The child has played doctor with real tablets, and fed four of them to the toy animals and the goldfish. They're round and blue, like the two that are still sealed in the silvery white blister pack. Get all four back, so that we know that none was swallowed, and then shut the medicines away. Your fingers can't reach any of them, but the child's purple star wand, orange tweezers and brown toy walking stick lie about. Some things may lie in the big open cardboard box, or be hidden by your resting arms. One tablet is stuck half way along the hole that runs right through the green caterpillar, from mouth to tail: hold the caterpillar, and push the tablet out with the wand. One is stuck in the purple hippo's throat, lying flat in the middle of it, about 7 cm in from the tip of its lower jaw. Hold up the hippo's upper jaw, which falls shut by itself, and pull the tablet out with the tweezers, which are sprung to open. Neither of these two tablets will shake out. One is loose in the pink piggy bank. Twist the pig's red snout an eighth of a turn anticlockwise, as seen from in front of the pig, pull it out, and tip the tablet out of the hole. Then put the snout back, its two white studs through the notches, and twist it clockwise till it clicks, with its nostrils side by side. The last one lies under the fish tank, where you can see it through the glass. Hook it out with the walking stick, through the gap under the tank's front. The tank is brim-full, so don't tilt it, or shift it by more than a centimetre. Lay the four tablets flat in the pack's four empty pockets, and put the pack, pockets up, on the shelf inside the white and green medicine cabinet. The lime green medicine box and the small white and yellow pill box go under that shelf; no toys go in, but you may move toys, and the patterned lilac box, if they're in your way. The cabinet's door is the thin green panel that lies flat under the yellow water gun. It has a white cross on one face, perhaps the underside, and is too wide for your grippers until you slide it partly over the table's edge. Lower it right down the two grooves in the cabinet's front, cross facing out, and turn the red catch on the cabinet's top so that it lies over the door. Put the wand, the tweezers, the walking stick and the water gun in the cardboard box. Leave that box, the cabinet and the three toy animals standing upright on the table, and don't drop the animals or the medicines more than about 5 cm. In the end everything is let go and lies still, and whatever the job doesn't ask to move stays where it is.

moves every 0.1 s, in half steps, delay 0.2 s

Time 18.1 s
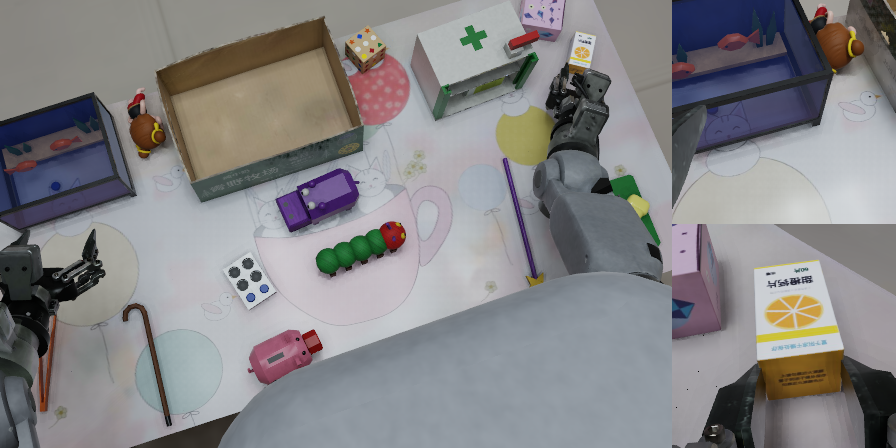C575 R601800397524551583596500472036e587703264 L405748314499559581600498502089e439688171

R503442503
R504464501
R502484500
hold
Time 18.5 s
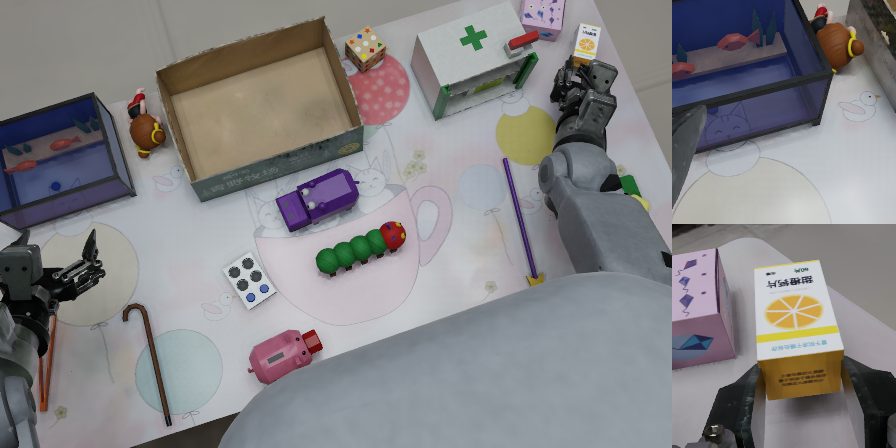C575 R601791398524550583596500472036e590703260 L405748314499559581600498502089e439688171

hold
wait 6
R493502471500494500490
R484502442500490500490
R481508421498486500490
